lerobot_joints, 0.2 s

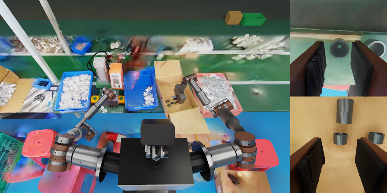R joints -42 73 63 -60 36 99 -75, 566 -251 57, 0 6 -100, 98 19 1, 31. L joints -115 -80 119 -89 -19 100 -42, 534 327 25, 11 -1 -99, 0 -100 1, 24. Camera -189 49 1273, 55 -1 -84, -1 -100 1
{"right_j1.pos": -41.6, "right_j2.pos": 72.7, "right_j3.pos": 63.4, "right_j4.pos": -60.4, "right_j5.pos": 35.9, "right_j6.pos": 99.0, "right_j7.pos": -74.8, "right_grip.pos": 42, "left_j1.pos": -115.3, "left_j2.pos": -79.9, "left_j3.pos": 119.4, "left_j4.pos": -88.9, "left_j5.pos": -18.5, "left_j6.pos": 100.1, "left_j7.pos": -42.0, "left_grip.pos": 33}

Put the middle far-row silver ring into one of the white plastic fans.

{"right_j1.pos": -42.0, "right_j2.pos": 72.3, "right_j3.pos": 67.1, "right_j4.pos": -67.3, "right_j5.pos": 41.8, "right_j6.pos": 100.7, "right_j7.pos": -72.9, "right_grip.pos": 46, "left_j1.pos": -115.3, "left_j2.pos": -79.9, "left_j3.pos": 119.3, "left_j4.pos": -88.7, "left_j5.pos": -18.7, "left_j6.pos": 100.0, "left_j7.pos": -41.9, "left_grip.pos": 30}
